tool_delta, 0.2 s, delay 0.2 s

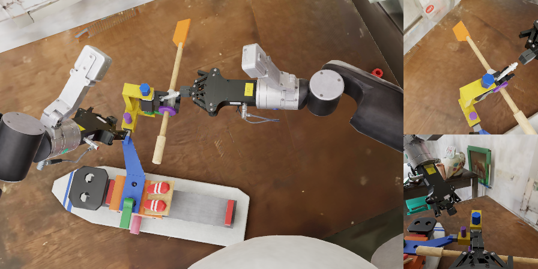R -30 753 306, -98 15 9, 10 3 99, 0. L -177 788 256, 34 84 43, 82 -4 -57, 0. Camera 979, 0 96 28, 100 0 0

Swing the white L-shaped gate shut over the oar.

R503502518500501500500 L500500500
